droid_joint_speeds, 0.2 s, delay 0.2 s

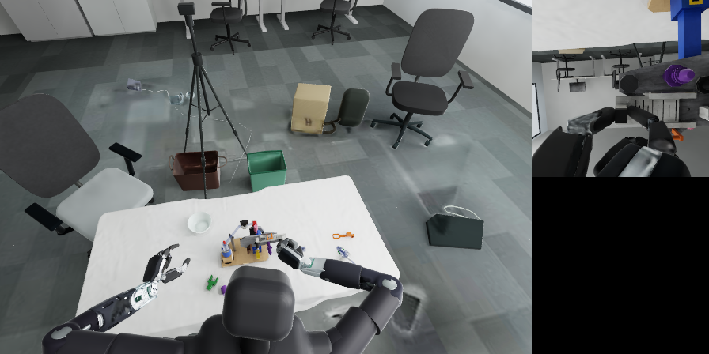R joints -78 -70 86 -112 92 13 17, 402 -130 185, 95 12 -28, -11 99 5, 13, tips 17 23 127, 21 67 145, 6 38 86, -11 34 83, -29 33 81. L joints -24 85 -52 -114 24 -6 50, 346 270 245, 72 -58 -39, 69 54 48, 53, tips -35 -2 127, -36 80 145, -11 34 84, 6 36 82, 22 39 80. Camera -67 -34 1186, 63 -3 -78, -5 -100 0

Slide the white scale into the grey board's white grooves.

[-0.01, 0.04, 0.00, 0.00, 0.00, -0.01, 0.05, 1.00, 0.000, 0.000, 0.000, 0.000, 0.000, 0.000, 0.000, 0.000, 0.000, 0.000, 0.000, 0.000, 0.000, 0.000, 0.000, 0.00, 0.00, 0.00, 0.00, 0.00, 0.00, 0.00, 0.39, 0.000, 0.000, 0.000, 0.000, 0.000, 0.000, 0.000, 0.000, 0.000, 0.000, 0.000, 0.000, 0.000, 0.000, 0.000]
